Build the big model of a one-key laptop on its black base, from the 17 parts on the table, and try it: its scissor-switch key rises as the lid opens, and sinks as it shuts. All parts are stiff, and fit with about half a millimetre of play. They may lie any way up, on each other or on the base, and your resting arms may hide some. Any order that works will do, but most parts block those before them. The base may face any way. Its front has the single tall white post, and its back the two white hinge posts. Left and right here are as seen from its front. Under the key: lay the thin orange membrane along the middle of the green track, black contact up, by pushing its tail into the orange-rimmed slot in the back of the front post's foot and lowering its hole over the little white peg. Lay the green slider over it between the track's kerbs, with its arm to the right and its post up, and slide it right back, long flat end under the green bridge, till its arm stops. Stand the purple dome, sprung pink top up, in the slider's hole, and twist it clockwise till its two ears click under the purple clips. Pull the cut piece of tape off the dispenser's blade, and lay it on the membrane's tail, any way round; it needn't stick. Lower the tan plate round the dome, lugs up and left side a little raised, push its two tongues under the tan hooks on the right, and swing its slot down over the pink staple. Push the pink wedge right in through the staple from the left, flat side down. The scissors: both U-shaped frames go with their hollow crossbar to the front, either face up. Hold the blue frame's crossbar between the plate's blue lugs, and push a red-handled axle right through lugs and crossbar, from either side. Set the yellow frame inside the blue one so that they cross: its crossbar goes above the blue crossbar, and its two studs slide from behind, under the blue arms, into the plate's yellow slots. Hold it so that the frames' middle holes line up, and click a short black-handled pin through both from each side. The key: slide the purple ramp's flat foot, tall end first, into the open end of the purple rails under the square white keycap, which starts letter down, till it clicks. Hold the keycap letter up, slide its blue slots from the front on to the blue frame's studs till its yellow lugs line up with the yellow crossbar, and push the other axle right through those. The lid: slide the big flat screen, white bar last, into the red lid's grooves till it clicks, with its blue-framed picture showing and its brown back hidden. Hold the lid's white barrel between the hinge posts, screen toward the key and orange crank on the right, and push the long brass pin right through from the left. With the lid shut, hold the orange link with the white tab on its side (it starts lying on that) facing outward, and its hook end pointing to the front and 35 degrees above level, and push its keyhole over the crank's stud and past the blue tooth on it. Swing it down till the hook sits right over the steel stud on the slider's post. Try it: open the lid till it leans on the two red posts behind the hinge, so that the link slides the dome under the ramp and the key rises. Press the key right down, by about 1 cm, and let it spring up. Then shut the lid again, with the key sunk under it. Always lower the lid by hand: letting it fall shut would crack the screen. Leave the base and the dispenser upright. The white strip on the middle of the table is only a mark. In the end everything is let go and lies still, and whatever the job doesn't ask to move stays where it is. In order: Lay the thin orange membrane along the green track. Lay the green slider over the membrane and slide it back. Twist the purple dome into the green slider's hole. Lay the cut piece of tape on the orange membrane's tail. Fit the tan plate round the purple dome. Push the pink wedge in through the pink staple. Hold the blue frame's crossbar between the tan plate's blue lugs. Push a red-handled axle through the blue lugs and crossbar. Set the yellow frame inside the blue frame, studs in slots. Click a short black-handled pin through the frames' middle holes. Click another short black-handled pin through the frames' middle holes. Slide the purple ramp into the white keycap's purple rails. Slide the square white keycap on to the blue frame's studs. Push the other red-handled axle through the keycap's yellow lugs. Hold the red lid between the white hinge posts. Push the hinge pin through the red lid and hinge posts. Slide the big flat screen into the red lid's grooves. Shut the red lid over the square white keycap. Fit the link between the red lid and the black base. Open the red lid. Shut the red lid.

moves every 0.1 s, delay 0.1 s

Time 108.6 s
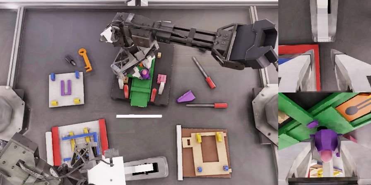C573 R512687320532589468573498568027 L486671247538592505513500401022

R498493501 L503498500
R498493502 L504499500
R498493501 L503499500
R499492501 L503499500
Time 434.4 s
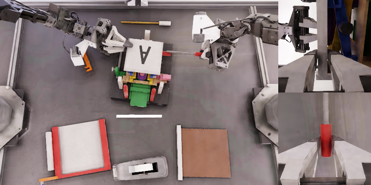C573 R559684336468595505514499599013 L502678340592500462499600498012

L502502497
L502502496499503500490
L502502496
L502501496
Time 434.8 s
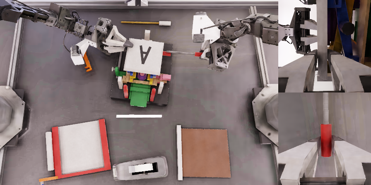C573 R559684335468595505514499599013 L502678340592500460499600497012

L501501494
L500501493
L500501493
L500502493
L500501496
L500501498500500500490
L500500498
L500500496
L500501496
L500501496
L500501496
L500501496
L501500496
L501500497
L500501497
L500501497
L500501497
L500501497
L500500497
L500501498
L500500498
L500500498
hold
hold
L500500498
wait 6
L501501498
L501503497
L500504497
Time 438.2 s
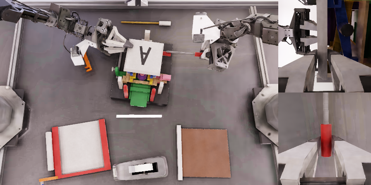C573 R559684335468595505514499599013 L502679340592500460499600498012

L499505498499499501490
L500501497
L500497498500499500490
L500498498
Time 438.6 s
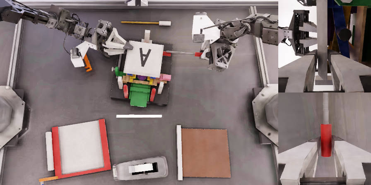C573 R559684335468595505514499599013 L502679338592500460499600497012

L500498497
L500498498
L500498498
hold
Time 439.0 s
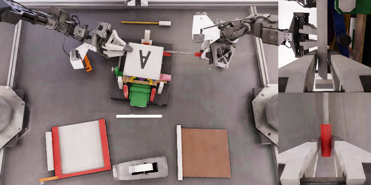C573 R559684335468595505514499599013 L502679337592500460499600497012

hold
L500499503
L500500504
L500500504
L500501503
L500502502
L500500503
L500501502
L500501503
L500501502
L500501503
L500501503
L500501503
L500501503
L500501503
L500500502
L500501502
hold
hold
hold
L500501502
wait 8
R495501499 L498501503499498500490
R492503498500501501490 L497501504500497500490
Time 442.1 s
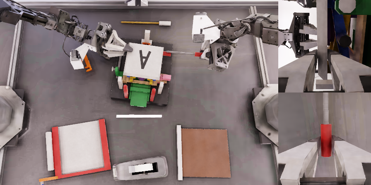C573 R559684335468595505514499599013 L502679337592500461499600497012

R492503498 L497501504
R491502500501499502490 L497502503
R491502501502498503490 L497501501
R493502501501498503490 L497501500
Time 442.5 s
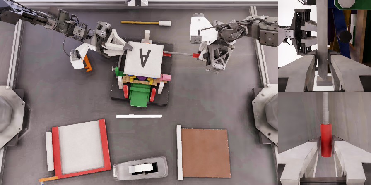C573 R557685335466594506514499599013 L502679338592500462500600499012

R495501500 L498501499
R498502499 L498501501
L499500499
L499500498499500501490
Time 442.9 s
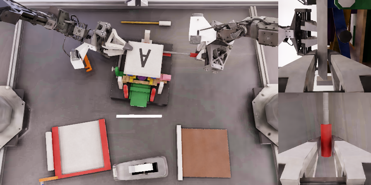C573 R556685335465593506514499599013 L502679338593500462500600499012

R501500501
R501497503501500500490
R501498502 L499500498
R501497502 L499500498
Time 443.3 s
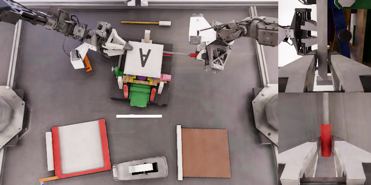C573 R556685335465593506513498599013 L502679338593500462500600498012

R500497502
R500498502 L499500498
R500497502 L499500498
R500498502 L499500498
R500498502
R500498502 L499500498
R500498502
R500498502
R500498502
R500498502 L500500498
R500498502
R497497502 L500498498
R494497503500502502490 L499498497
R492496504 L498499496
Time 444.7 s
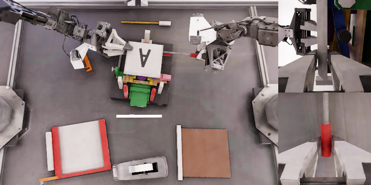C573 R556685335465593506513498599013 L502679338593500462499600497012

R491496504 L499498497
R493497502 L499498497
R495498501 L499499498
R496498501 L500498497
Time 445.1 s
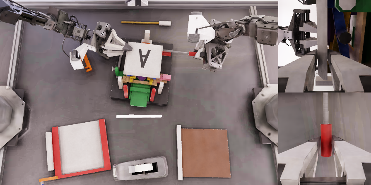C573 R555684336464593507515499599013 L501679338593500463499600497012

R497498501 L499499498
R498498501501499500490 L500499499
R501498501 L500500500
R500498502
hold
R500498501
R500498501
R500498501
R500498501
R500498501
R500498501
R500498501
R500498501
R500498501
hold
R500498501
R500498501
R496498501
R492498500
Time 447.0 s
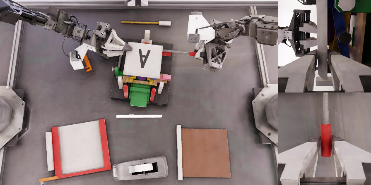C573 R555684336464593507514498599013 L501679338593500462499600498012

R490499500
R489499500500499501490
R490500501
R490501502500499500490
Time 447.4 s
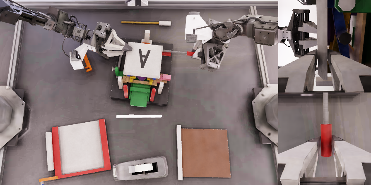C573 R552684336464593507514498599013 L501679338593500462499600498012

R489500502
R488499502
R489500501
R488499501
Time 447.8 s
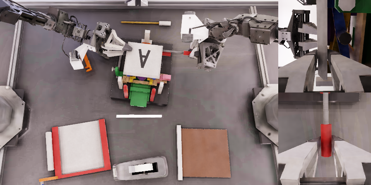C573 R550684337464593507512498599013 L501679337593500462499600498012

R491500501
R491500500
R491500500
R492500501
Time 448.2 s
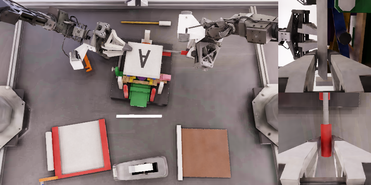C573 R548684337464593507513498599013 L501679338593500462499600497012

R494500500
R497500500
R499499501
hold
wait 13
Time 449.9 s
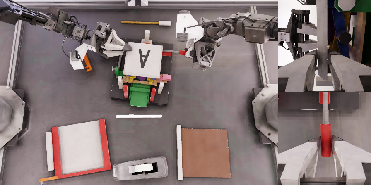C573 R547684337464593507512498599013 L501679338593500462499600497012

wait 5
R494501499
R489501499
R487501499
R488501499
R489500499
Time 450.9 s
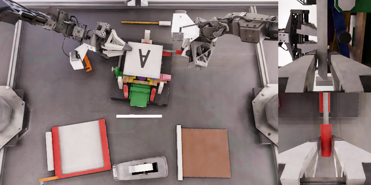C573 R543684338464593507513498599013 L501679338593500462499600497012

R489500499
R489500499
R489500499
R489500499
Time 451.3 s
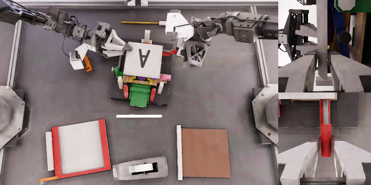C573 R539684338464593507513498599013 L501679338593500462499600498012

R489500498
R489500499
R490500498
R493499499
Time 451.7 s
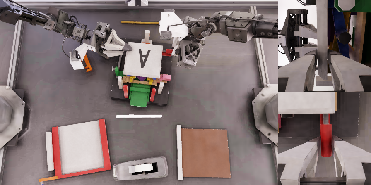C573 R536684339464593507513498599013 L501679338593500462499600498012

R494500498
R493500498
R494500499
R497500498
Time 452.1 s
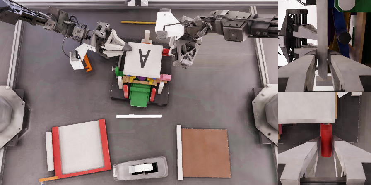C573 R533684339464593507513498599013 L501679338593500462499600498012

R499500498
R501499499
R503498500
R503498500
R502498500
R502498500
R503499501
R502498500
R502499500
R502498500
R502499500
R501498500
R502499500
R502499500
R502499500
R502499500
R502499500
R502498501
R502499500
R501498500
R502499500
